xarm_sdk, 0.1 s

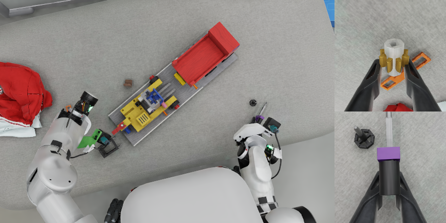R 208 -262 12, 60 -42 -68, -69 -71 -16, 11. L 311 213 36, 7 0 -100, -72 69 -5, 21. Camera 204 9 1023, 9 -3 -100, -22 -97 1
right.set_servo_cartesian([207.8, -261.8, 12.0, -166.6, -45.5, -53.9])
right.set_gripper_position(223)
left.set_servo_cartesian([310.9, 213.0, 36.0, -177.2, 2.7, -133.7])
left.set_gripper_position(432)

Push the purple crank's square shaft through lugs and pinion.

right.set_servo_cartesian([207.8, -261.9, 12.0, -166.8, -45.6, -53.7])
right.set_gripper_position(0)
left.set_servo_cartesian([310.5, 210.3, 37.2, -176.5, 1.9, -134.1])
left.set_gripper_position(0)
